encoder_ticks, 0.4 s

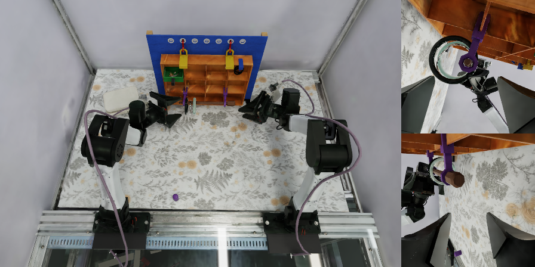R joints 0 109 57 16 -50 45, 425 -157 113, 52 77 -36, 4 -44 -89, 50. L joints -8 115 46 56 33 -94, 446 121 115, 73 -65 -21, 26 -2 97, 89. Camera -176 25 981, 50 0 -87, 0 -100 0
2051,3288,2699,2230,1477,2556,50,1955,3356,2567,2682,2422,982,89

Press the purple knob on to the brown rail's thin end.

2022,3335,2727,2252,1401,2791,50,1955,3356,2567,2682,2422,982,89
